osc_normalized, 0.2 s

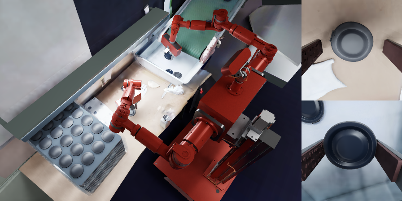R 580 -281 99, 16 -8 -98, 98 -13 16, 66. L 489 228 26, 0 1 -100, 21 98 0, 87. Camera -89 661 1281, 36 -40 -85, -74 -67 0

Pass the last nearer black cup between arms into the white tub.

[0.000, 0.000, 0.000, 0.000, 0.000, 0.000, -0.18, 0.000, 0.000, -0.017, 0.000, 0.000, 0.000, -0.74]
